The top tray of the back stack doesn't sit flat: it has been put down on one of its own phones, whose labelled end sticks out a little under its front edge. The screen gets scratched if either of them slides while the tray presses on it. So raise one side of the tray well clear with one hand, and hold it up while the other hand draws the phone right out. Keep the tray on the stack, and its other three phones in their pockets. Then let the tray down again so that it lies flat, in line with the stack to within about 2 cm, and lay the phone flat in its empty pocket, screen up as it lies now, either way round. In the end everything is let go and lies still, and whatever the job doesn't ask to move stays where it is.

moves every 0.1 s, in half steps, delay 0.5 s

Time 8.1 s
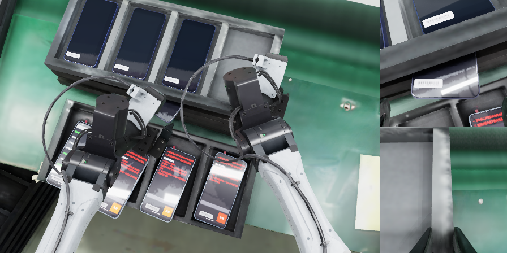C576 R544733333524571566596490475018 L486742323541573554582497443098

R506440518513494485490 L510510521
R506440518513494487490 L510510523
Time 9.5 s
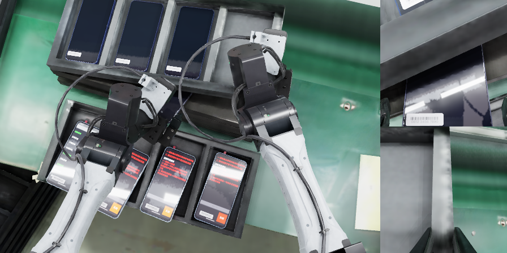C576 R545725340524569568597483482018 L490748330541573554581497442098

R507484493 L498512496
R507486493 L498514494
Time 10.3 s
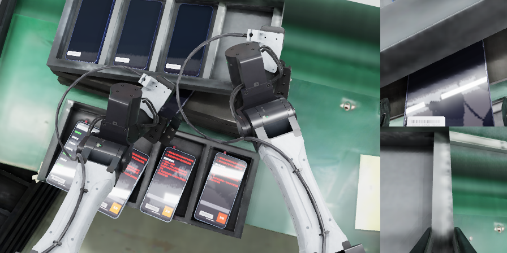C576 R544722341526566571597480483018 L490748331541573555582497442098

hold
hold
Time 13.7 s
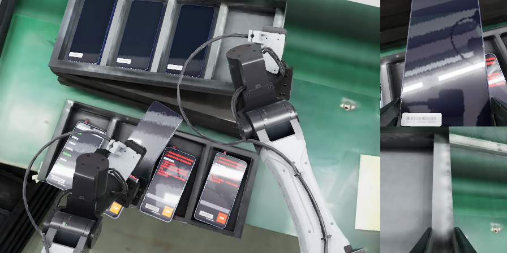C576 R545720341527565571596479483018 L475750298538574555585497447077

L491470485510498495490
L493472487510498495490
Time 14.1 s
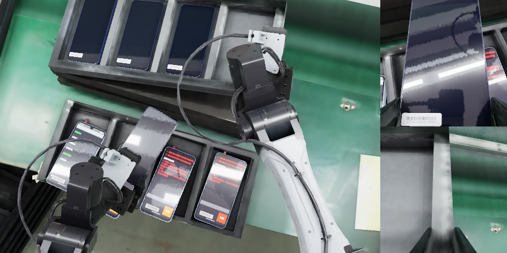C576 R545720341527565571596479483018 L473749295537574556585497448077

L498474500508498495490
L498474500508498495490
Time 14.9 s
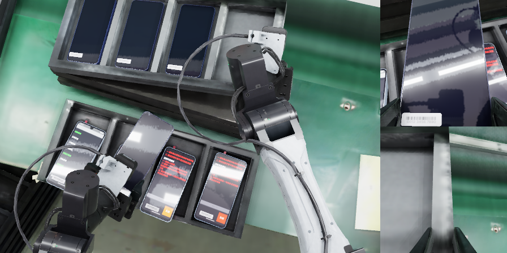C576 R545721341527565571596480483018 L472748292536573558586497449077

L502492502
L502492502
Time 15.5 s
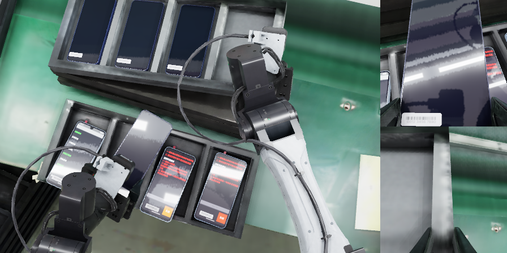C576 R545721340526565571596480483018 L471746292537571559586497449077

L500492502
L500494502
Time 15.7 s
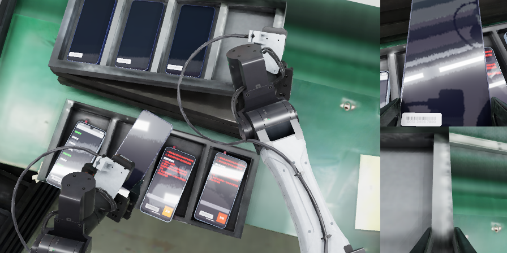C576 R545721340526565571596480483018 L471746292538571559586497449077

L500496502
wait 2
R498506494 L506494499
R497514488500502502490 L512490499502498500490
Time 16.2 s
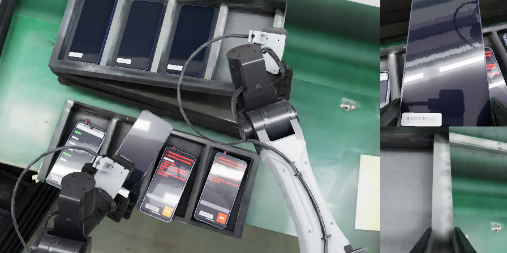C576 R545721340526565571596480483018 L471746292538571559586497449077

R494534476501506508490 L522484496502496500490
R495548466503508512490 L530480493502494500490
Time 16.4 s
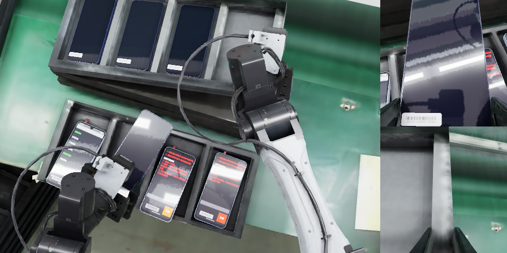C576 R545721340526565571596480483018 L471745292538571560586497449077

R495564462503510516490 L536474495502490500490
R495570462503510516490 L534470495504486500490
R496548474503508512490 L520480498502486500490
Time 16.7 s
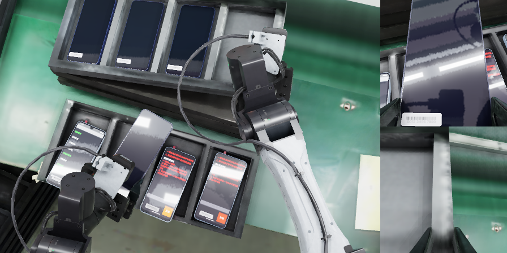C576 R545721340526565571596480482018 L472745292538571560586497449077

R496542480503506510490 L516482501502484500490
R499540486503504508490 L518482498502484502490
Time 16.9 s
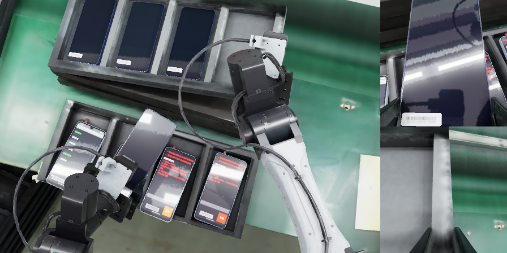C576 R545724339526565571597483481018 L474743292539570560586497448077

R501540488503504508490 L522480498502486502490
R501530494502502506490 L518484502502484502490
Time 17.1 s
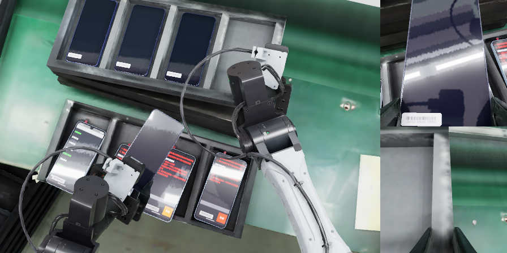C576 R545730336524565572597488478018 L478741291540569560585497448077

R502524496 L512490505500484502490
R502518498500500504490 L508498505500486504490
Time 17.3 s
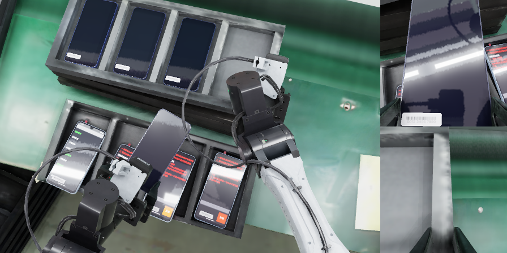C576 R544735334523566572597492476018 L481738290540568561586496449077

R500516500 L506502505498486504490
R500510500 L502504506499488506490
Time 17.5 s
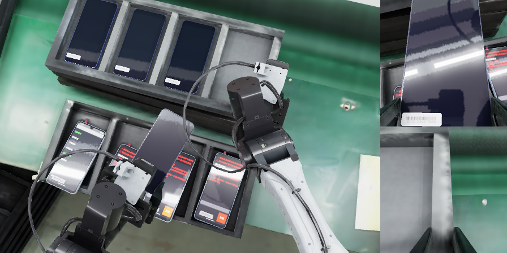C576 R544739333522566572597495475018 L484736290540567562586496450077

R502510500 L502504506501490506490
R502510500 L504502506500490504490
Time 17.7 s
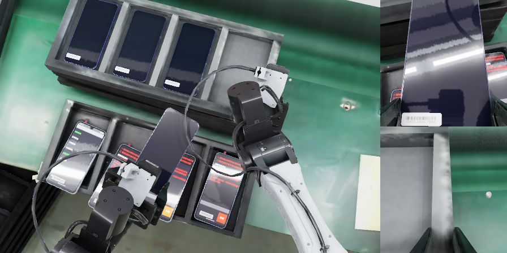C576 R544741332521566572597497475018 L486733289539566564587496451077

R502512500500498502490 L508502503500490504490
R502510500 L506502505500492504490
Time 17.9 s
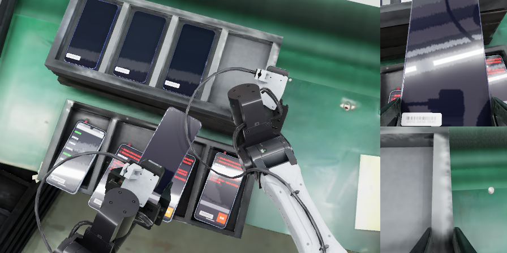C576 R544743332520566573597498474018 L487732289539566565588496452077

R500508500 L501506506501492506490
R500506500 L495510506499492506490
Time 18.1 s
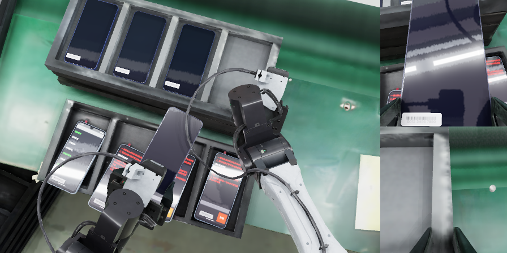C576 R544744332520566573597499474018 L488732289538566565588496453077

R500506502 L497510506499492506490
R500506502 L497510506499494506490
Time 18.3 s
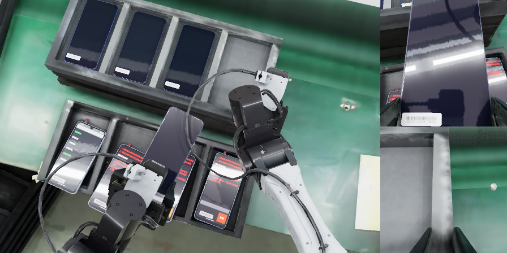C576 R544744331520566573597500474018 L489731289538566565589495454077

R500506500 L497510506501494506490
R500506500 L496510504501496506490
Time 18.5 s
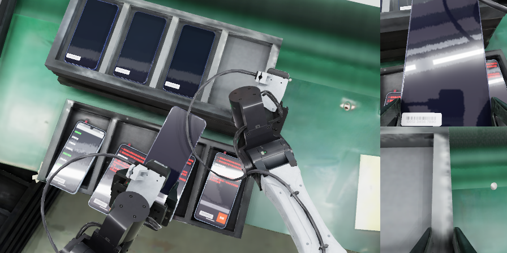C576 R544745331519565573597500474018 L490730289538565566589495454077

R500506500 L496506502
R500506500 L498506502
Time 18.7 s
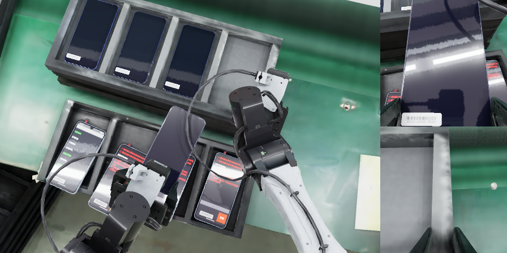C576 R544745331519565573597500474018 L490730289537565566589495455077

R500506500 L498504500
R500506500
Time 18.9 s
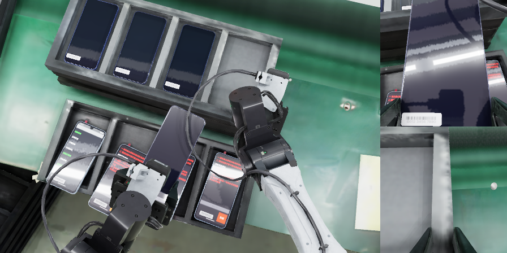C576 R544745331519565573597500474018 L490731289536566566589496455077

R500506500
R500504500
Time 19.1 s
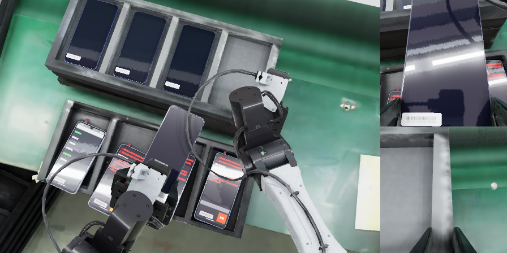C576 R544745331519565573597500475018 L489731289535566567590497456077

R500504500
R500504500
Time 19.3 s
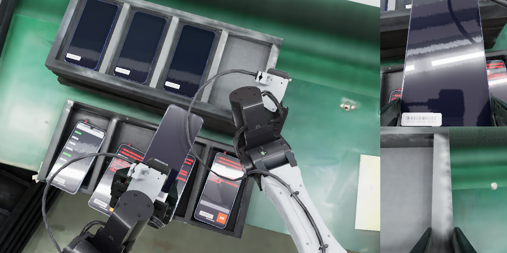C576 R544745332519565573597500475018 L489731290534566567590498457077

R500504500
hold
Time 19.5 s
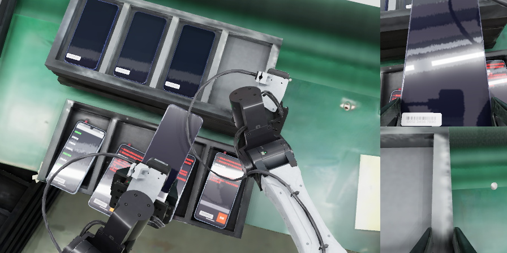C576 R544745332519565573597500475018 L489731290533566567590498457077

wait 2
R500504500498500498518
R500504500498500498518
R500504498498500498515
R493512493494498497500
R491512493494496497500
R491510493494498499500
R494508497
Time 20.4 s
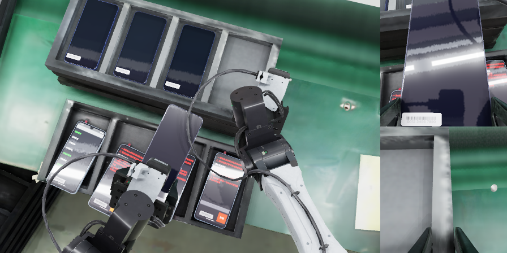C576 R545744332519564574597501474027 L489731290533566567590498457077

R494504499
R496478494 L506502503
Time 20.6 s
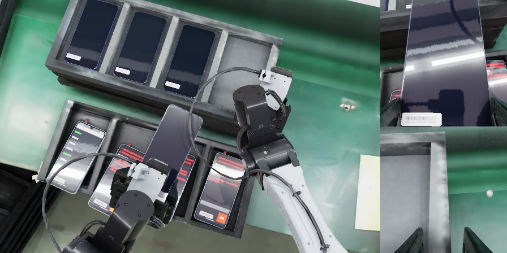C576 R545744333519563575596502474035 L489731290533566567590498457077

R497456488 L511502507498498500490
R518438478 L519502514
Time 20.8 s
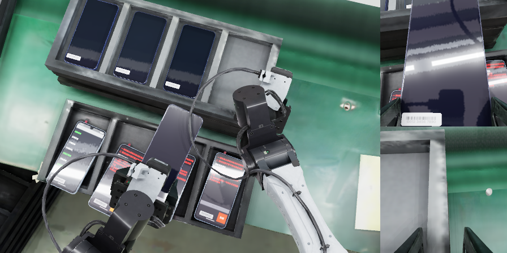C576 R545744332520564574596501473035 L489731290533566567590498457077

R537430469508500501500 L524498524
R547436464506498501500 L522488528502494498490
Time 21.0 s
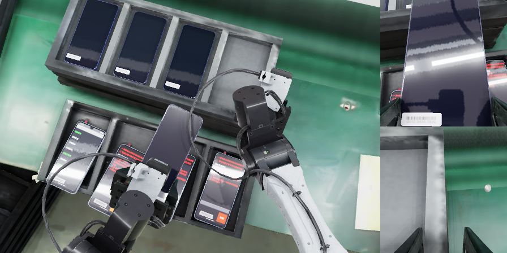C576 R545745332520565573596501473035 L489731290533566567590498457077

R561450463 L529474536506492496490
R565466462 L534470541506490496490
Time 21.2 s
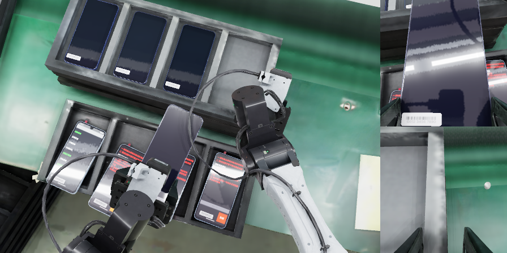C576 R545744331520567572596499474035 L489731290533566567590498457077

R565474458 L536472545506490498490
R545488466498492500500 L525476536506490498490
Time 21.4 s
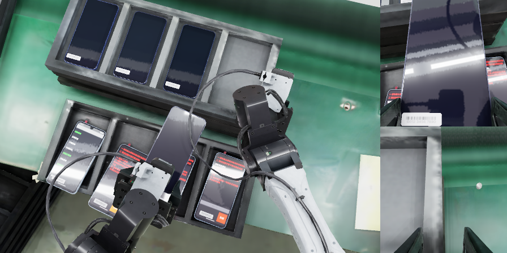C576 R546740329520567572596499474035 L491734290533569565590498456077

R543498464496492498500 L530476542506490498490
R549508460492492499500 L538472549506488498490
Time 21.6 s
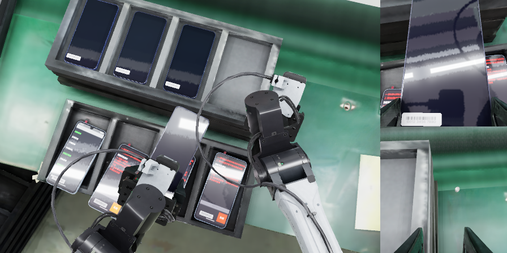C576 R551734325521565573596500472035 L493735291532570563590498456077

R562508451490492499500 L547474556506488498490
R539508465492490501500 L534478543506488498490
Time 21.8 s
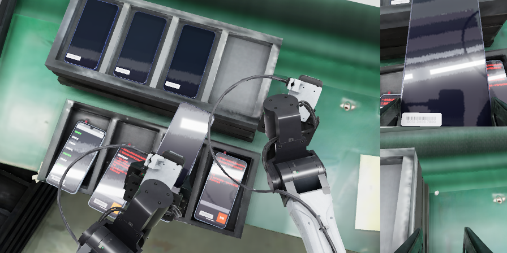C576 R557730322521564574596501471035 L496735293532570564590498457077

R530508469492488501500 L538478549502488498490
R530512471492488501500 L549476558500486500490
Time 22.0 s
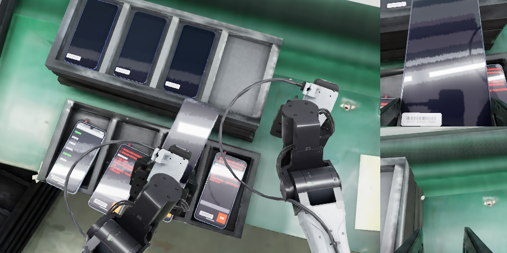C576 R562726320521562575596502471035 L498735295531571563591498458077

R536508471494490501500 L553478562498488500490
R518506480496490500500 L553488558492488503490
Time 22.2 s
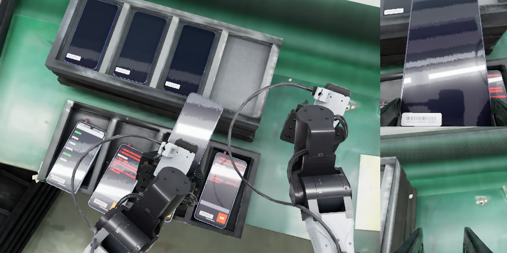C576 R567724317522563575595502470035 L501735298530571564591498459077

R499512490494490502500 L547488554490488505490
R492518499494490502500 L547486554492490503490
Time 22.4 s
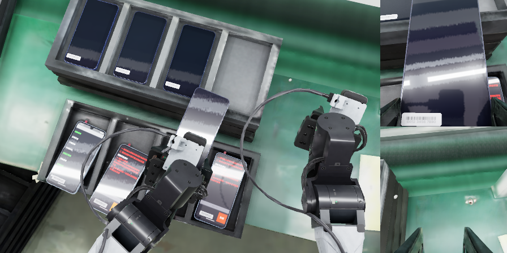C576 R572722314523563575595501470035 L505735301529572563592498461077

R496516498496494502500 L538486547496490500490
R498514500496496500500 L531486539496492500490
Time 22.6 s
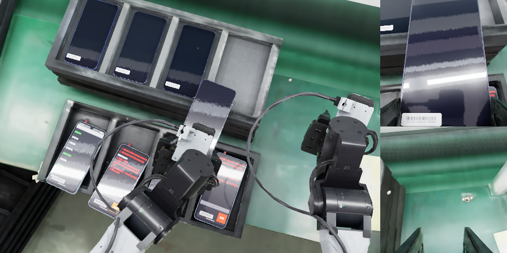C576 R575722311522564574595501470035 L509734305527573563593498463077

R500514500 L525488532498492500490
R500514500 L522490528498494500490
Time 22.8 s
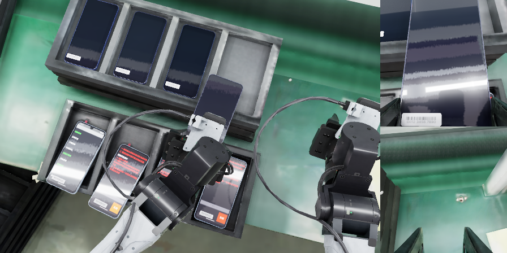C576 R577721310522564574596501471035 L513734309524576560593498464077

R500512500 L518492525
R500512500 L518494523498496500490
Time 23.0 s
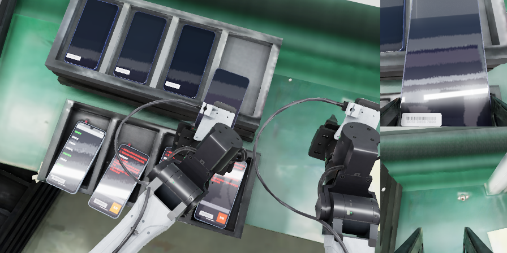C576 R577722309521564574596501472035 L517734313522579557594498466077

R500512500 L518494521
R500510500 L518496521498496500490
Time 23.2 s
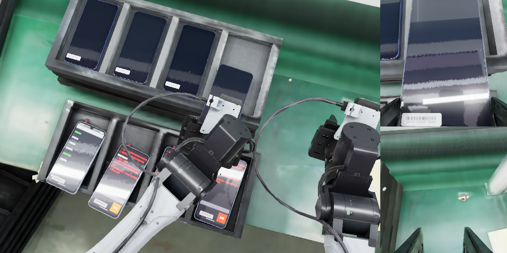C576 R577722309520564574596501473035 L519734315521580556594498467077

R500506500 L516496519
L513496515
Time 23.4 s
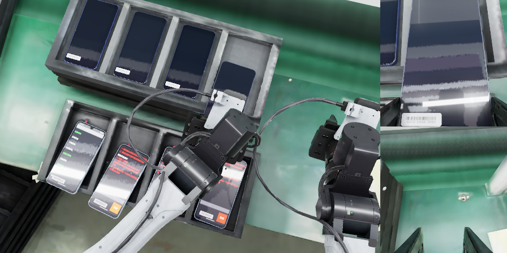C576 R577722309520564574596501473035 L521734316520581555595498468077

L509496511
L505496508
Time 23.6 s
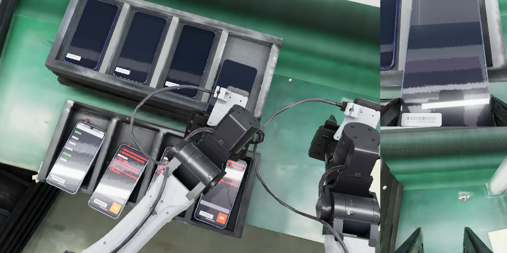C576 R577722309520565574597501474035 L522734318520582555595498468077

L505498508
L505498508
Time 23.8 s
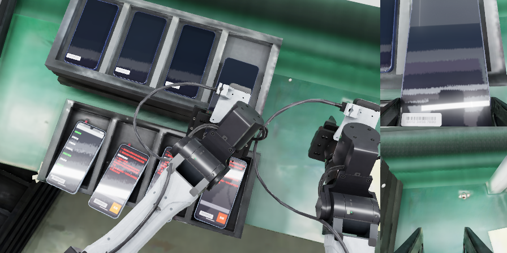C576 R576723309519565573597501474035 L523734319519582554595498469077

L502498506
L500500504
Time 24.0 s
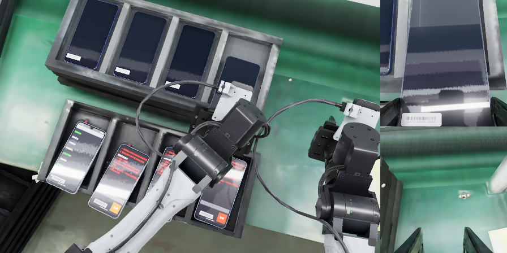C576 R576723309519565573597501474035 L524734319519582554595498469077

hold
hold
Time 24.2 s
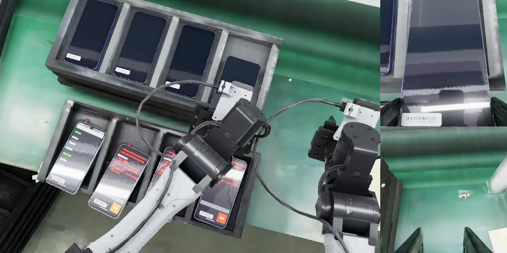C576 R576723309519565573597501474035 L524734319519582554595498469077

L506514520496498502490
L511528537492498505490
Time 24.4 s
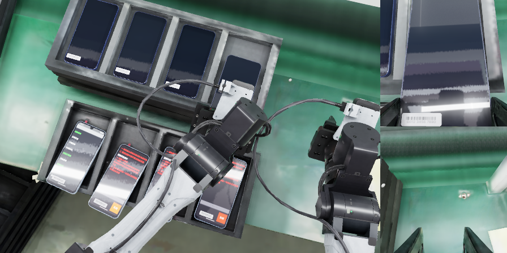C576 R576723309519565573597501474035 L524733320519582554595498470077

L514540551492498505490
L510544549494498502490
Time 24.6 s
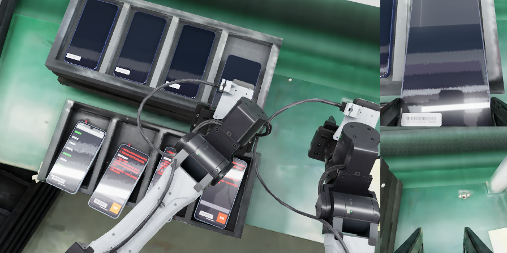C576 R576723309519565573597501474035 L524733320519582554595498470077

L502532542
L499514538
L499506536
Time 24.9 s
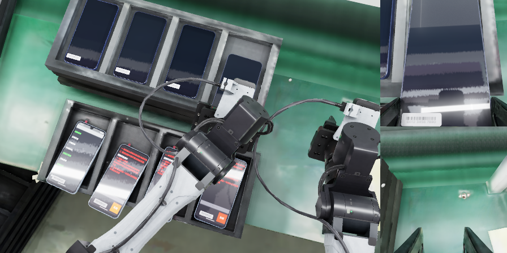C576 R576723309519565573597501474035 L526734321519583553595498470077

L499508534502500500490
L494510523
